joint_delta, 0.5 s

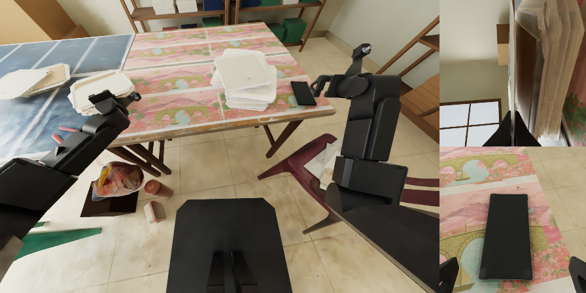R joints -21 23 -12 -99 -23 5 68, 635 -385 99, 82 -5 -56, -6 -100 0, 99. L joints 23 -50 -33 91 -30 -2 -59, 632 465 81, 79 60 -12, -11 -7 -99, 2. Torso joints 160. Base. Camera 218 24 405, 48 0 -88, -2 -100 -1

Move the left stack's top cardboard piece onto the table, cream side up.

R500500500500500500500501 L506501502498510489498498 B500500500
